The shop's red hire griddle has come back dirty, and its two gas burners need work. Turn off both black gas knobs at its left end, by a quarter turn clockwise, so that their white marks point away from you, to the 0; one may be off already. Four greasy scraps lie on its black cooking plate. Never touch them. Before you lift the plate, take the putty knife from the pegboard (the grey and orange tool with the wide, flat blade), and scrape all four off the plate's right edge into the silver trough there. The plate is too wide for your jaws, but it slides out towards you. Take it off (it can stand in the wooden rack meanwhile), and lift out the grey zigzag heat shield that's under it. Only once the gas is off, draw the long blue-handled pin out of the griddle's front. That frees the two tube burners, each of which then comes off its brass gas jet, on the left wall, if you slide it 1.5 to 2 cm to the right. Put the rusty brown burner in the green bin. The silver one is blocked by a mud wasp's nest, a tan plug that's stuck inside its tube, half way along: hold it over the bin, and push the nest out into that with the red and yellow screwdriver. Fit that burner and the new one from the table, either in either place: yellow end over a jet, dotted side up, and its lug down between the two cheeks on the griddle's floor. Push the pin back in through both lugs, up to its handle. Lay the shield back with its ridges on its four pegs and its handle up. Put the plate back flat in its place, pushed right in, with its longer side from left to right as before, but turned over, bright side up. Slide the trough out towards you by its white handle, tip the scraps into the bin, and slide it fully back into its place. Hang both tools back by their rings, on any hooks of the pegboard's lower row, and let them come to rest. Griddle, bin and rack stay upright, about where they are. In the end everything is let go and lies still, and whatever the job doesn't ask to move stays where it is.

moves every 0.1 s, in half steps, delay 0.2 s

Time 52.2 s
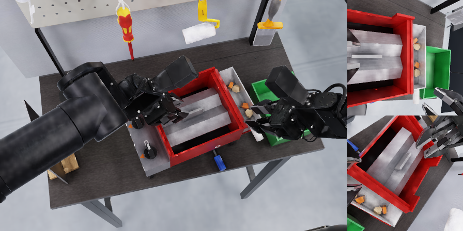C568 R548695327444577531548499588035e637629259 L508699334552582524540502408025e433622259

R493484527494480490500
R493476535496482491500
R494484523499490496500
R496488517499492496500
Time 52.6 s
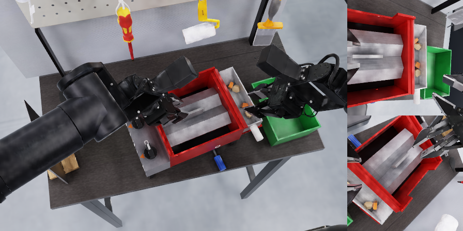C568 R547691334446582521534499594035e632628268 L508699334552582524540502408025e433622259

R497490514497490495500
R496488517499490496500
R497490518499492496500
R496490516499492496500
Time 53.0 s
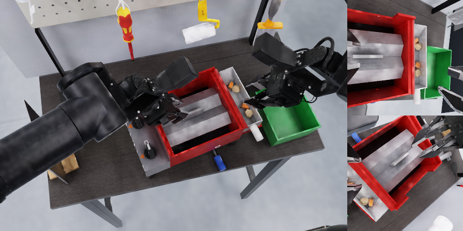C568 R547688338448584514526500596035e629626274 L508699334552582524540502408025e433622259

R496488516499492496500
R497490514499492496500
R498494508
R499498504
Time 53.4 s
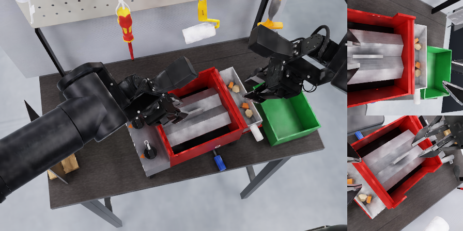C568 R546687340450586510521500598035e627625277 L508699334552582524540501408025e433622259

hold
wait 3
L509514504
L519530507
L529540507
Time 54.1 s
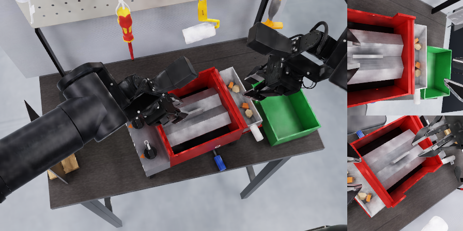C568 R546686341451586510520500598035e626624278 L508700334552582524540502408025e433622259

L530542505
L530540505
L528540505
L518524503
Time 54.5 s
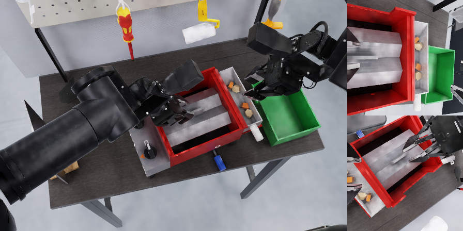C568 R546686341451586510520500598035e626624278 L512707336552582524540502409025e439625261

L509510498
L502502499500500498475
L502500499500500498475
L502500500500500500486
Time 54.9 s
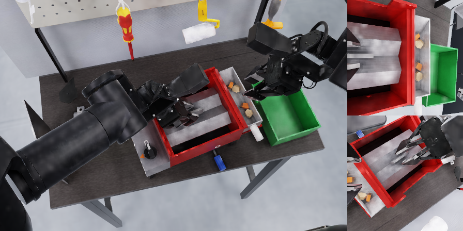C568 R546686341451586510520500598035e626624278 L515711337552582524540501408020e443627262

L500500500500500500495
L500500500500500500495
L500500500500500500495
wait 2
L500472500
L500446500
L496424501502496499495
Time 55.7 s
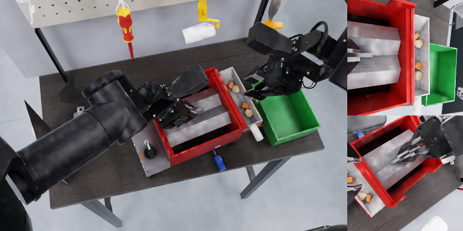C568 R546686341451586510520500598035e626624278 L515710336552582524540501408006e443627261

L488416505504492499495
L485420502502492500495
L471444491502478499495
L460466479504466499495e453524457
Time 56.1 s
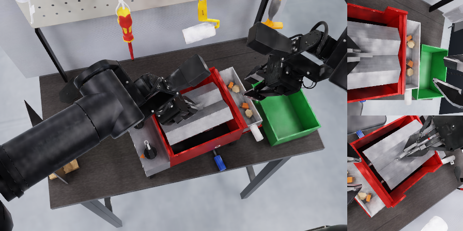C568 R546686341451586510520500598035e626624278 L514698334551582524543500410006e437623261

L449490466500462498495
L454498461499462496495
L454500461500462498495
L452500463500460498495
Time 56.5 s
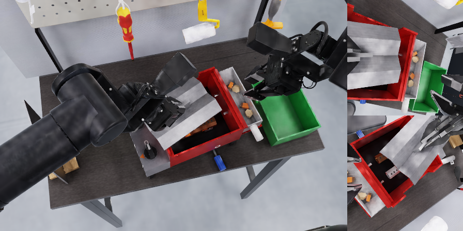C568 R546686341451586510520500598035e626624278 L505692331543582537563502423006e429626254

L454500463499460498495
L452500463499460498495
L452500463500462498495
L452502463500462498495
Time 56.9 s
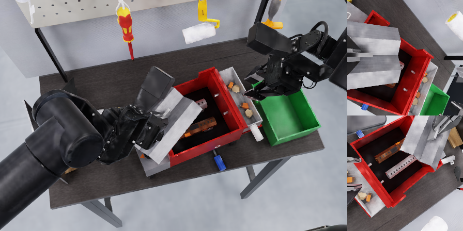C568 R546686341451586510520500598035e626624278 L495692324531582548583502444006e424634242

L452504463500460498495e492538434
L454506463500460498495e496536433
L456510464499460496495
L455514468499460498495
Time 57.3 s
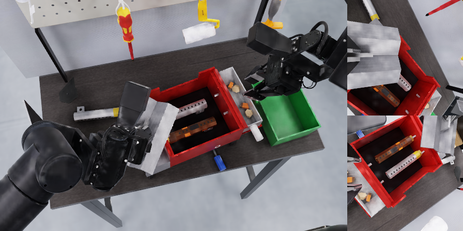C568 R546686341451586510520500598035e626624278 L485692317516581556595502469006e421640231

R472510495500486498500 L456516472500462498495
R445522488500472494500 L459518473500462498495
R453516488499480496500 L474512481498476500495
R454514492501480496500 L478514482499478498495
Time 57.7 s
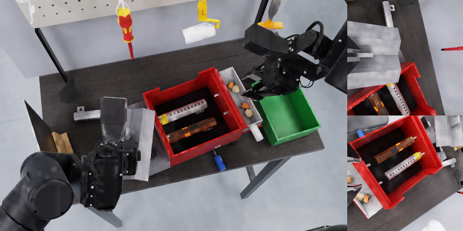C568 R543688341451587507513500599035e624625280 L475694312501581558600501497006e421645220

R446522492501474494500 L465514485502468499495
R453516488499480496500 L475514483500476500495
R457516491500480494500 L476520481498476500495
R448522493502474492500 L467522485500466500495
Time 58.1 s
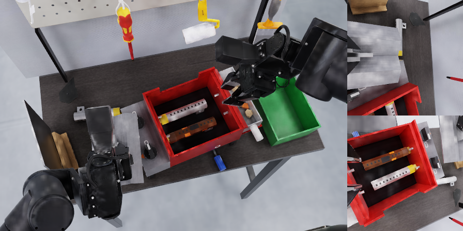C568 R534691339454589500498499600035e617626284 L470697309491581558599500514006e422647214

R455516489501480496500 L477518486500476500495
R465514493500484498500 L488538489500486498495
R462516496501480496500 L485556494502486499495
R453518490500478494500 L485566488498484500495
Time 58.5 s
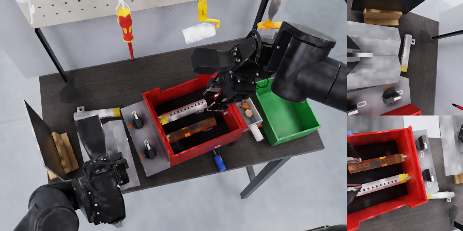C568 R524695337458590493482499598035e608627289 L464702306481581555595501532006e424650209

R457516491500480494500 L494568490498492500495
R456516493501478496500 L501572496
R456518493501478496500 L503576497e531520493
R472512495501486496500 L503550497e524516496
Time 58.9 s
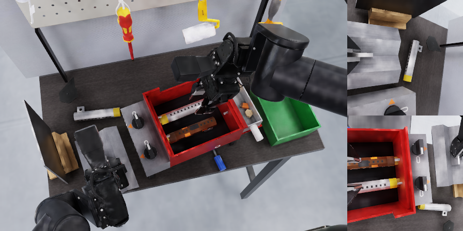C568 R516698335462592487468500595035e600628292 L462715305477581554592500539006e428653206

R488504499 L505550497
L499560504
L502566499
L502546499
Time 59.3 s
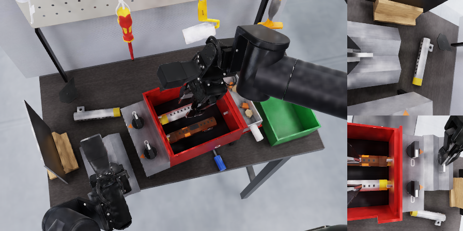C568 R511700334465592485460500592035e595628294 L462727305477581554592500539006e432656206

L502532500
L501516502
L501504502
L502500500500500500519
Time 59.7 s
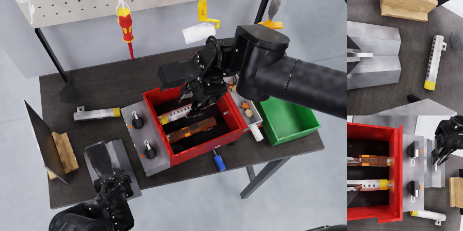C568 R511700335465592485460500592035e595628294 L462736304477581553592500539006e435657206

L502500500500500500519
L502500500500500500515
hold
hold
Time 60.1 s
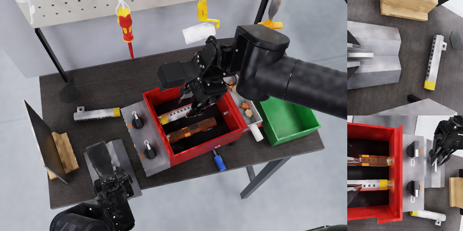C568 R511700335465592484460500592035e595628294 L462736304477581553592500539021e436658206

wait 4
L505476487
L512450470
L513436481506504500532
L511432499512508503532
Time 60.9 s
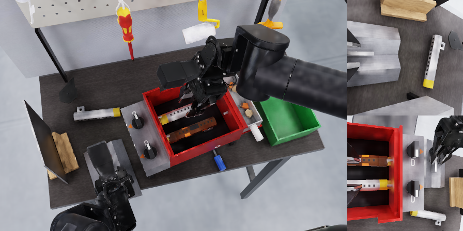C568 R511700335465592484460500592035e595628294 L463732303477581554592501539023e435657206

L507436506514508503523
L507436514514510503506
L506436518516512504500
L506430526517512504500e486492497
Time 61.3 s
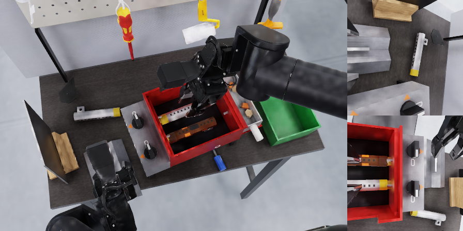C568 R511700335465592484460500592035e595628294 L466721303478577560593499535053e431655202

L504452517512508503500e493496496
L505452520512506501500
L508446525514508503500
L508432533516510504500
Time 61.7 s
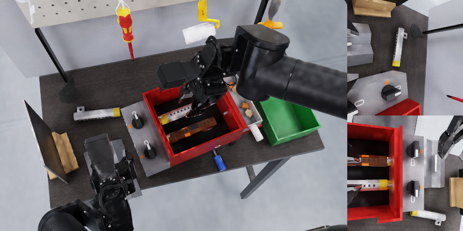C568 R511700335465592484460500592035e595628294 L467708307481570569596498528054e428653202

L504452526512508503500
L503454530510506502500
L505448538512508503500
L508434548516508502500
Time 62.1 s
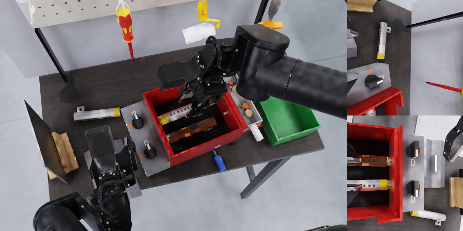C568 R511700335465592484460500592035e595628294 L469698312484563576597498522054e426652204

L504454532510506502500
L506456534508506502500
L509450546510506502500
L510438556514506502500
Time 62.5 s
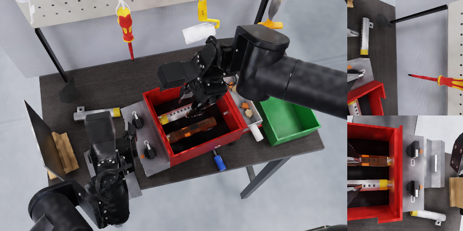C568 R511700335465592484460500592035e595628294 L470688319487558581598498517054e425651208

L507458539508504500500
L505460538508504502500
L507452545510506502500
L508440556512506503500
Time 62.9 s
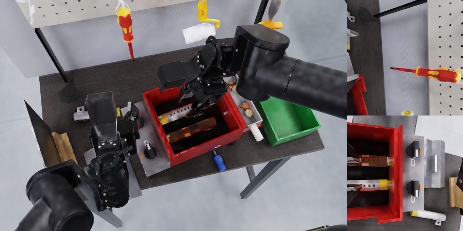C568 R511700335465592484460500592035e595628294 L472679327489552585599498513054e425650215

L505458538508504502500
L507458539508504500500
L507454545510506502500e512498532
L509444552512506503500
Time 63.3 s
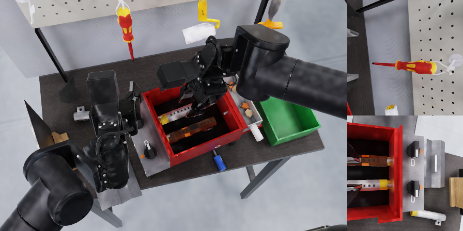C568 R511700335465592484460500592035e595628294 L474671336492547588600499510054e426649221

L507458537508504500500
L504466532506504500500
L503470530506502501500
L501468527506502501500
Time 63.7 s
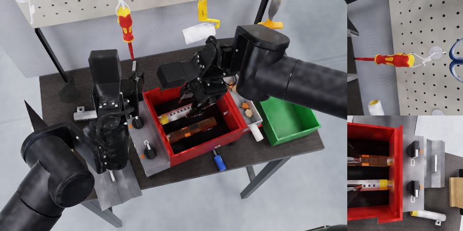C568 R511700335465592484460500592035e595628294 L476663343495542590600499506054e428648227

L503474521506502501500
L502480517
L502484515502502500500
L503486513502504500500
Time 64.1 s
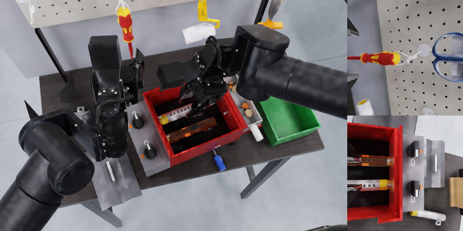C568 R511700335465592484460500592035e595628294 L476658348496539592600500504054e429647231

L501488511
L501488511504500501500
L503488511
L502492507
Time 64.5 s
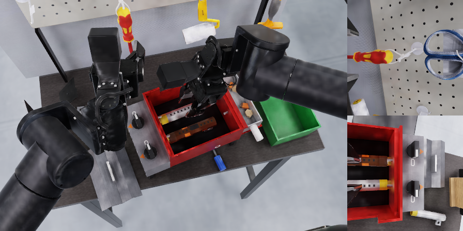C568 R511700335465592484460500592035e595628294 L476655351497538593600501503054e429646233

L501496504
hold
hold
hold
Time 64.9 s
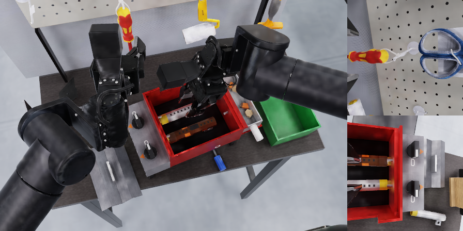C568 R511700335465592484460500592035e595628294 L477654352497537593600501503054e429645234

hold
R508524484
R514550469
R520568455
R515546467
R509542482
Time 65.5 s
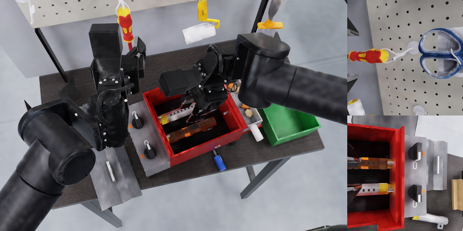C568 R512705332465592485460499592035e596630292 L477654352497537593600501503054e430645234

R504550493
R504564493
R502564492
R503540495
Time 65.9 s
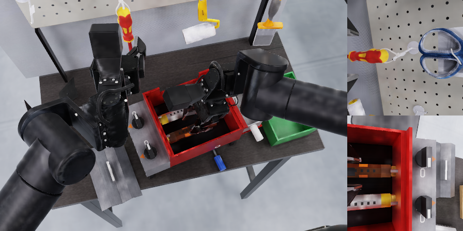C568 R514713329465592485460499591035e596633290 L477654352497537593600501503054e430645234

R503516495
R500504498500500500464
R500502500500502500464
R500502500500502500476
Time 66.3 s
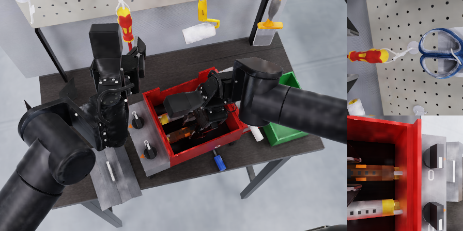C568 R514721328465593484460500591030e594636289 L477654352497537593600501503054e430645234

R500502500500500500477
R500502498500500500477
R500502500500502500477
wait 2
R510502502
R517502506
R522504510
R524502510
R519502507
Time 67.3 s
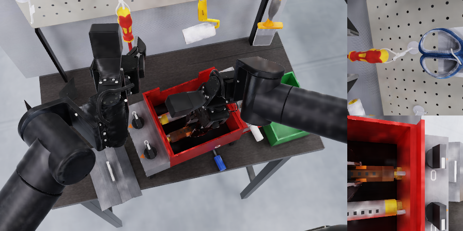C568 R515721328465592484459500591024e594635289 L477654352497537593600501503054e430645234

R511502505
R504484501
R504464501
R501440502
